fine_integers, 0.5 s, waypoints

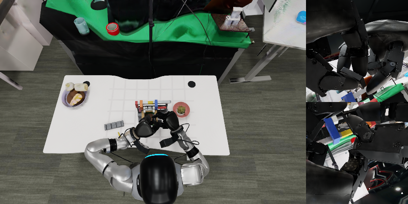R 284 -18 236, 35 78 -52, 54 29 79, 40, tips -9 62 129, -1 112 127, -44 50 62. L 272 -12 235, 67 -46 -59, 20 87 -46, 7, tips -13 -80 123, -11 -97 122, -52 -47 58. Camera 1 3 1077, 42 -2 -91, -8 -100 -2
28359,-1825,23567,10625,25035,15203,4010,-882,6173,12880,-116,11188,12671,-4376,5049,6206,27191,-1216,23501,49,22816,-6609,731,-1346,-8033,12308,-1092,-9674,12223,-5159,-4746,5839

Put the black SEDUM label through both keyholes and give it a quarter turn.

27275,-4386,25318,10620,24959,15226,4747,-881,6190,12878,-103,11134,12663,-4376,5049,6204,27243,-1112,23496,-3,22809,-6593,0,-1346,-8034,12307,-1097,-9691,12229,-5159,-4746,5837
